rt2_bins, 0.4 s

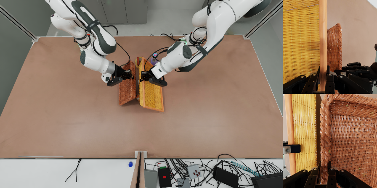R 437 -54 207, -4 65 -76, 3 -76 -65, 18. L 474 24 238, 3 -61 -79, 1 -79 61, 15. Camera 822 25 938, -33 -1 -94, 0 100 -1

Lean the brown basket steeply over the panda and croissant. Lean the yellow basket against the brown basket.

0 128 135 127 128 128 127 253 128 128 127 127 128 128 255
